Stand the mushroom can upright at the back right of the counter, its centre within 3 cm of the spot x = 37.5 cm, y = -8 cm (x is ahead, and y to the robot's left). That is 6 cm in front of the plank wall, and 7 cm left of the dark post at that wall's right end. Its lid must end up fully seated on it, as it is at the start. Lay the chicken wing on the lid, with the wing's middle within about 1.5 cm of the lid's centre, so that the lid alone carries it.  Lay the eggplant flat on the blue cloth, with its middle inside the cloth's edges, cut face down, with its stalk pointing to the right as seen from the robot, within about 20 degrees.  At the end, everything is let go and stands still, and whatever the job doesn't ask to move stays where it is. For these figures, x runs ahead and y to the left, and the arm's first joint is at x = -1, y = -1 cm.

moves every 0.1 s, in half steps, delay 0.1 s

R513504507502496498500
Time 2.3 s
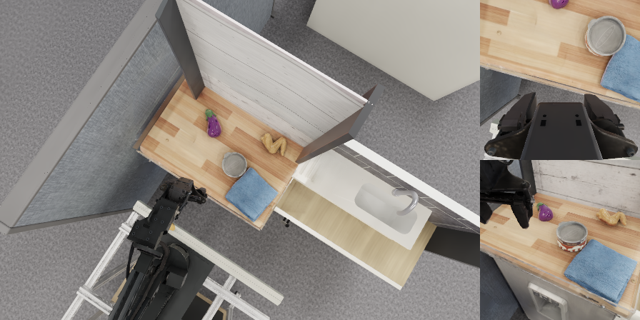C584 R469673250505598521404499529051

R523508514504492498500
R548516531506486496500
R572520547508482493500
R594530557508480493494
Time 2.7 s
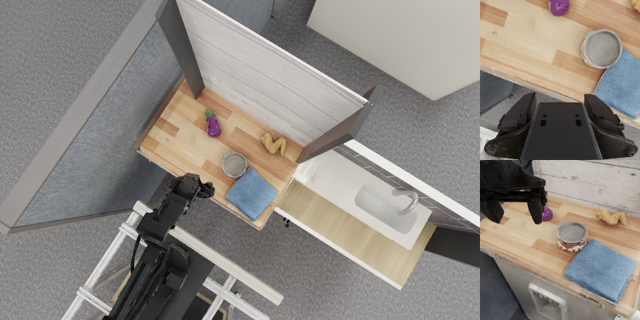C584 R474675254506597523401502517051

R605536561508476493494
R611540560507476491500
R613540560507476489500
R607540561507478489500
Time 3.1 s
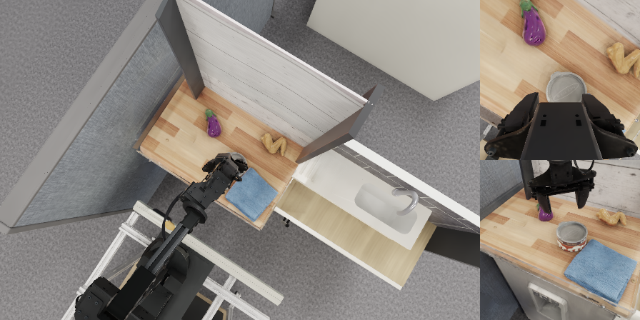C584 R493681267506595530400508494046

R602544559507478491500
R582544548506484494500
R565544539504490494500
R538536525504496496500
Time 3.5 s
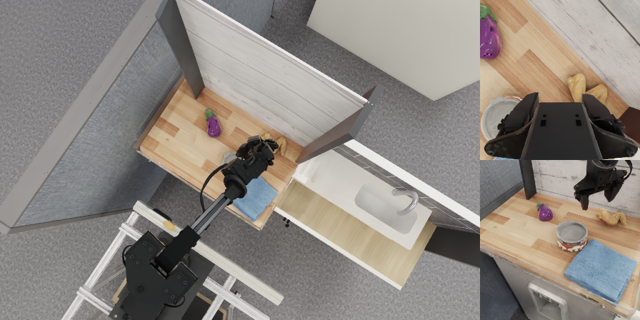C584 R510688278505594535403514478046

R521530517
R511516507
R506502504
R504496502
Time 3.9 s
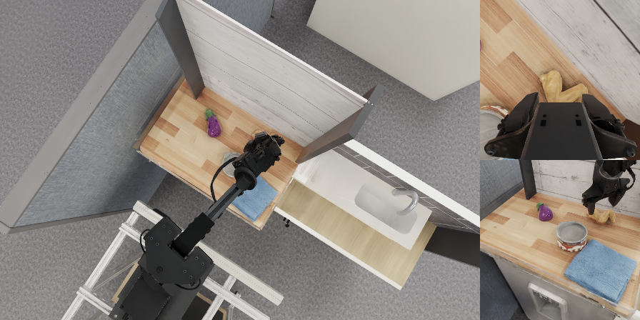C584 R513693281505594535404514477046

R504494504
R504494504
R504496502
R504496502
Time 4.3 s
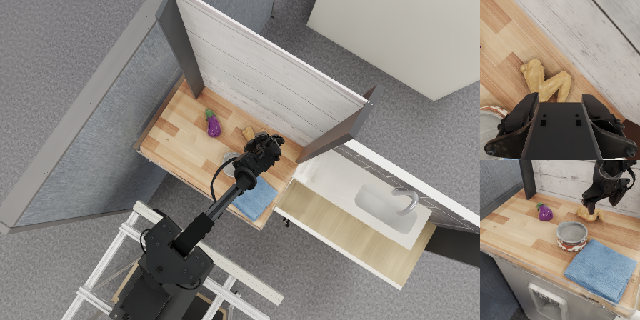C584 R513693281506593535404514477046

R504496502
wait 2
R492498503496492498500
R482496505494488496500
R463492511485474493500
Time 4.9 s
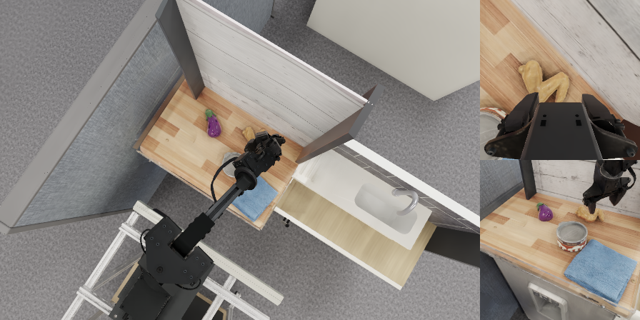C584 R513693282507593536404516477046

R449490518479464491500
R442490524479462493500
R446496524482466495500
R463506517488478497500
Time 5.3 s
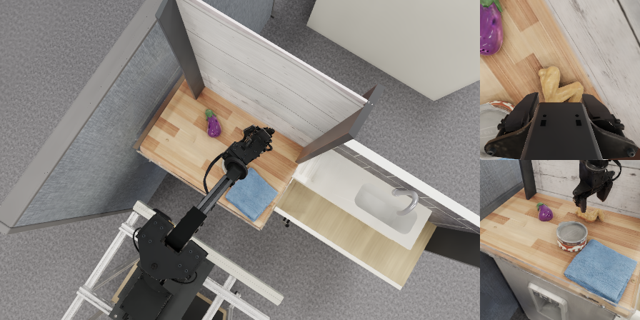C584 R506692284505597525412517455046

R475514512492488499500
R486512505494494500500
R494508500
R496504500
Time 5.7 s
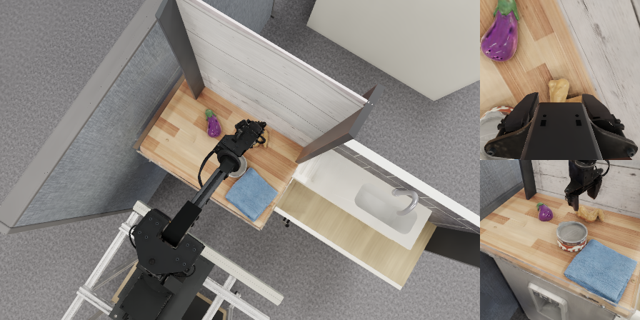C584 R503693286505597523416516448046

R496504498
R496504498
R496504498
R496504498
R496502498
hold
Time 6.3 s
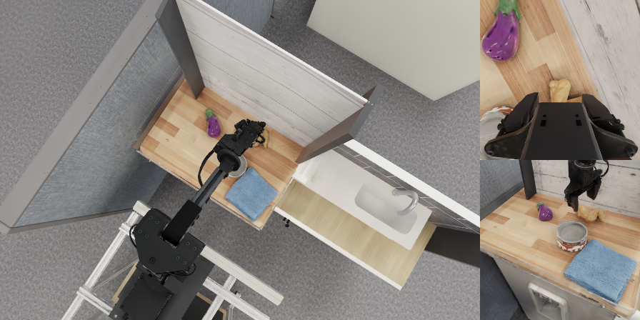C584 R503693286504597522417516447046

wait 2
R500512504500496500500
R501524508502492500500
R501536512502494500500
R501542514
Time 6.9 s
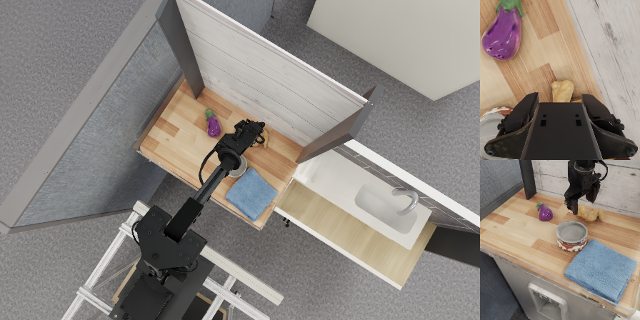C584 R503696286504598520418514445046

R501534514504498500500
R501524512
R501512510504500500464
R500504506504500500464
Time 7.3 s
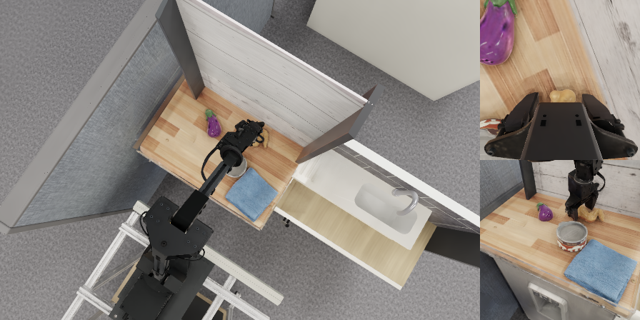C584 R503702288503598521418515444040

R500500506504498500477
R500500504504500500483
R500498504504500500483
R500500504502500500483
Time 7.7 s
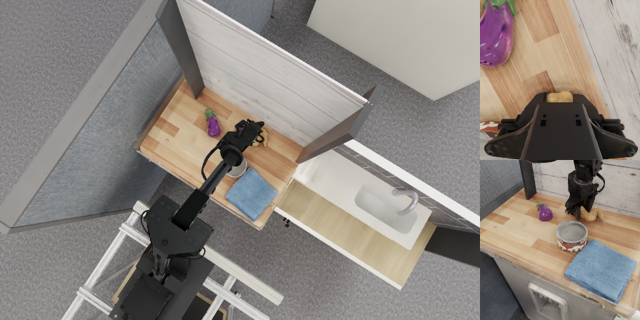C584 R503702288503598522418515444027

R500486496
R499474488
R496456474498502500490
R493440464
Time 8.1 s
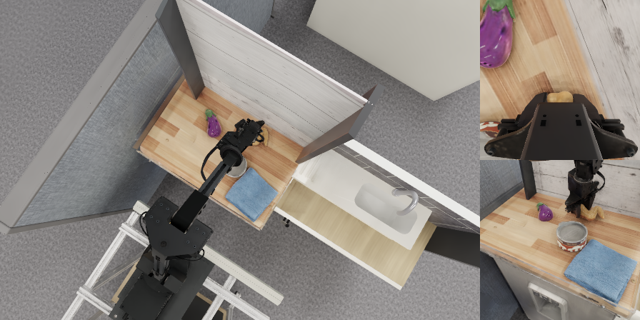C584 R502700288504597523419516444027

R494446466
R496460470498502500490
R500478478
R503490488
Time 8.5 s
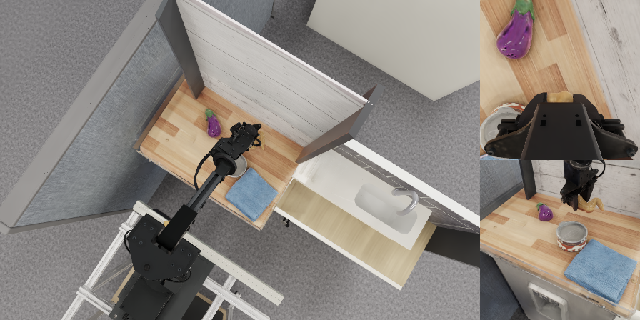C584 R500692284503597523419516443027

R503496492
R501498490
R503498490
R501498492
R502498494
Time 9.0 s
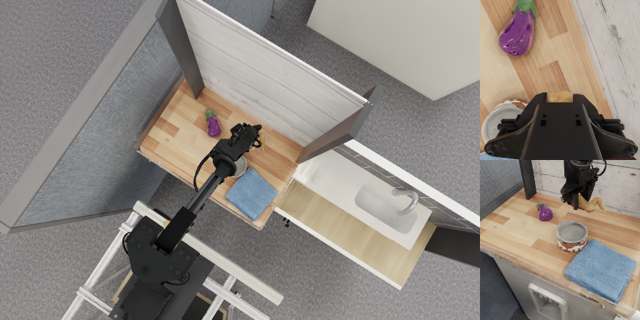C584 R500691283503597522419515444027

hold
hold
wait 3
R493500492500506500490
R489500487500512500490
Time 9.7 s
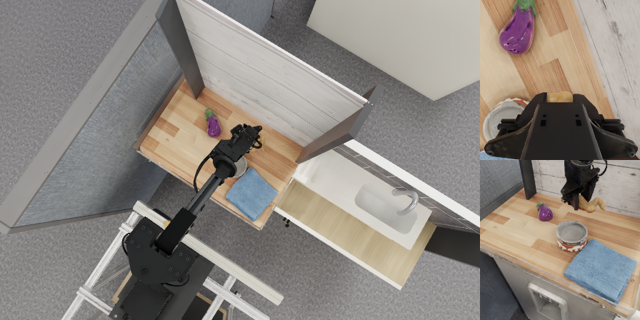C584 R500691282503598521418514445027

R474498472500524498490
R465496462502536496490
R461498457504538498490
R457498463504534498490
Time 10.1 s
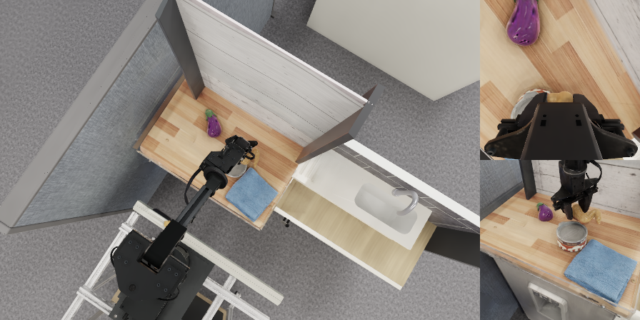C584 R496691274507598518407513465027

R468506474504524496490
R477514490504514496490
R488518501504506498490
R492518507
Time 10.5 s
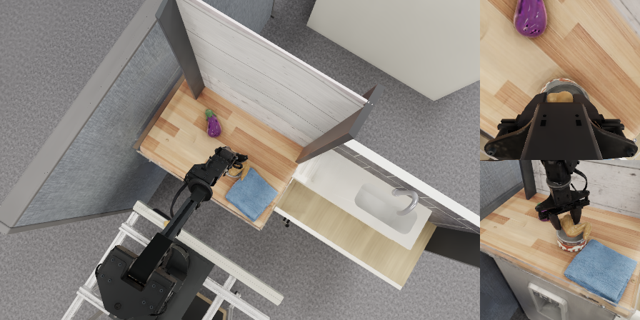C584 R491693269512598517403515482027

R497512508
R496508506
R496506504
R498506504
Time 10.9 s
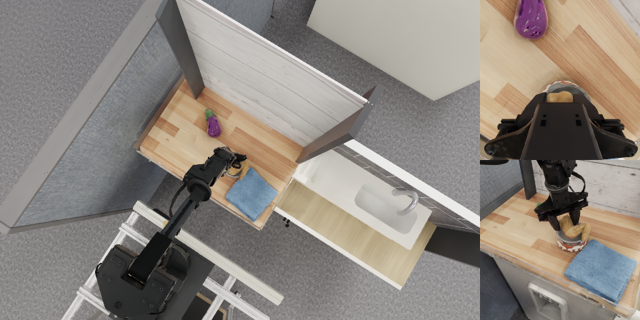C584 R491694269513598518403516482027

R498506504
R498504506
R498504504
hold
hold
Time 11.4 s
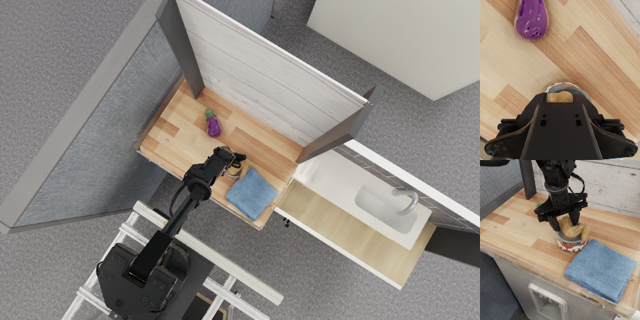C584 R491695270513597518403516482027

hold
hold
R500498502500500500514
R500500500500500500513
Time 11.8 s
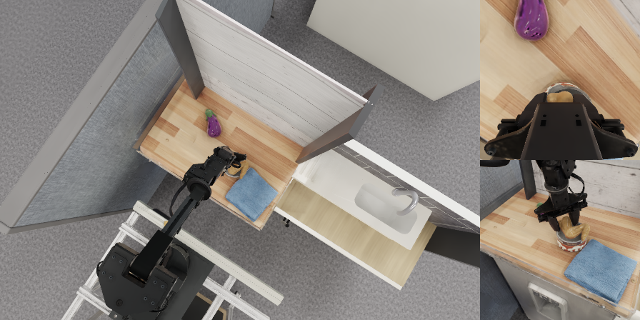C584 R491695270513597518403516482028

R498500500500500500510
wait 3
R498486496
R498472494
R497464490502504500500
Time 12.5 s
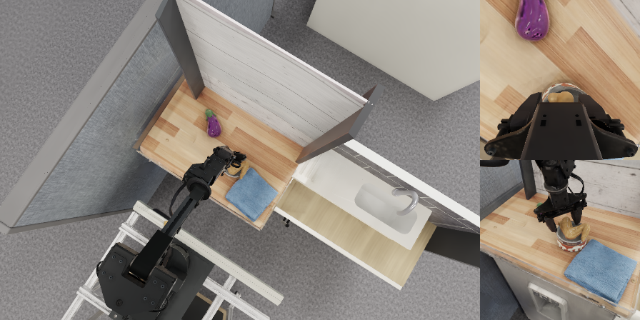C584 R490694270512598518403516482038

R495456488502508500500
R492470478504526502500
R490486469508542503500
R485504457513560507500
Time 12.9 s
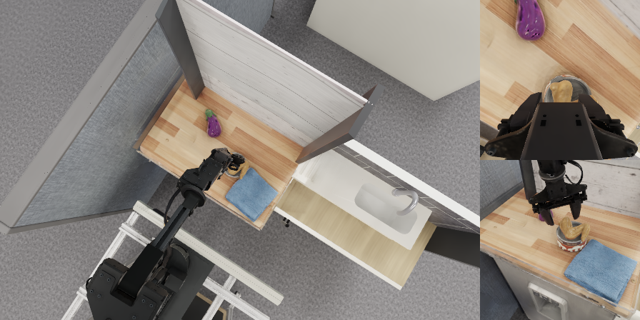C584 R489689267513597518401514496038

R484512451515572509500
R486522451513570509500
R489528457515566507500
R496536470510548505500
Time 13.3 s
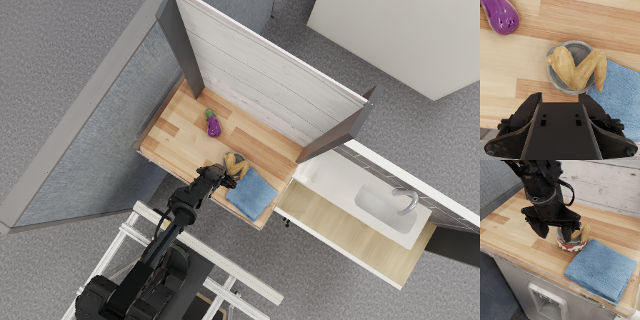C584 R486692258516597520411505546038

R501542482506530504500
R504536494502516502500
R504536494
R504520496
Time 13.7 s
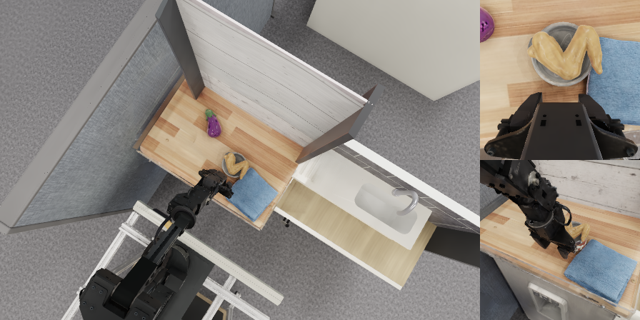C584 R485699256519596523422501562038

R502510496
R502502496
R502502496
R502500496
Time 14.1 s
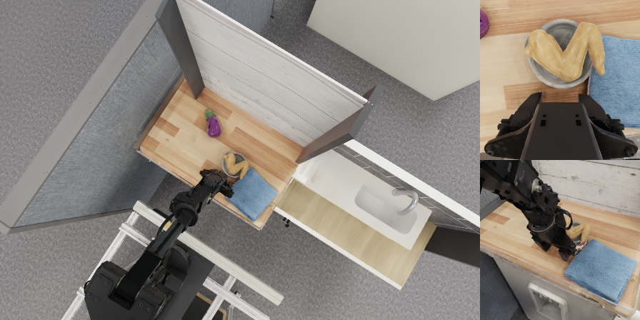C584 R486700256518596522422501562038

R502502496
R502502496
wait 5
R507500508
R513498515
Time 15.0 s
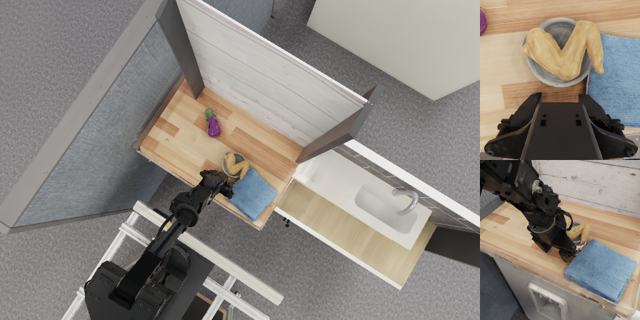C584 R486701256518596521422501563038

R516500521502504500500
R518498527502508500500
R518498533504516498500
R521498541506524496500
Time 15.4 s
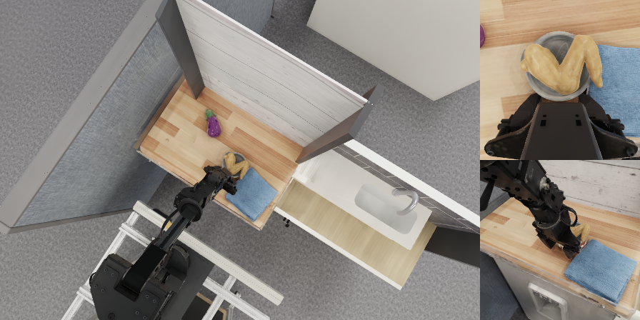C584 R489701259520596522425501566038

R521498545506528496500
R521498547506532494500
R519500543504534494500
R515500539503534492500
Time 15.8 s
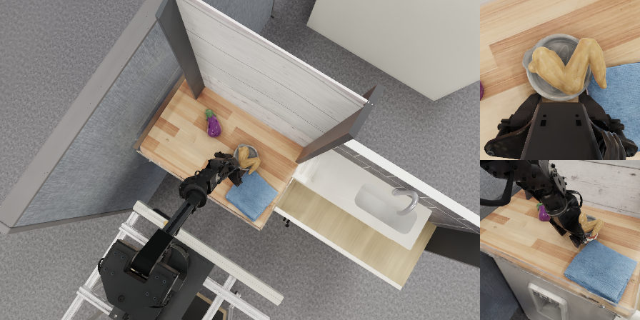C584 R495701266529593520444499583038

R517500535503536492500
R516500531501538492500
R520498529501538490500
R520498527501538490500
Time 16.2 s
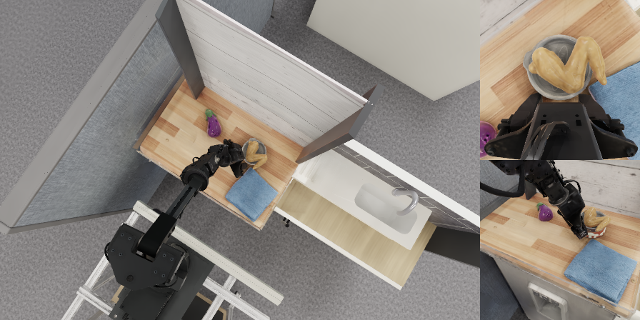C584 R499700272539591513470499595038

R522500525500540494500
R526500522500540498500
R531500520500538500500
R535500516500540500500
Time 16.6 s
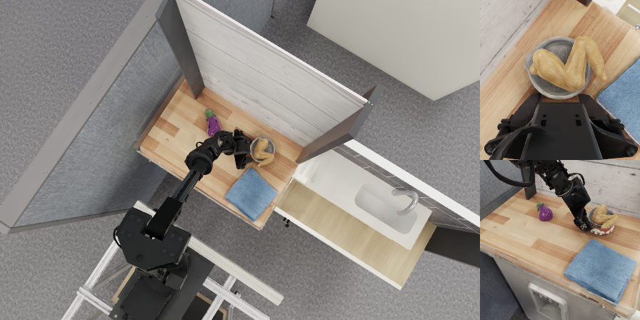C584 R504700276546589502496500600038

R531500510500530500500
R530500504500520502500
R518500501500512502500
R508500499
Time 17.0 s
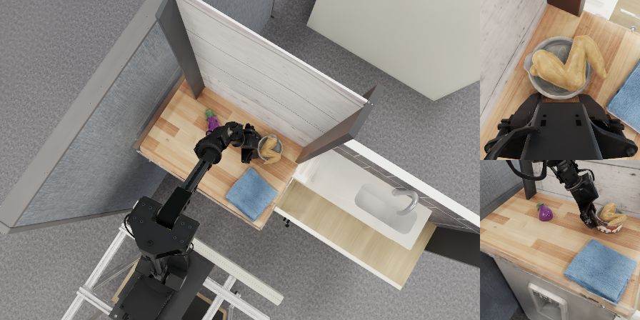C584 R509700278545589495512499599038

hold
hold
hold
R490492501
R480486503
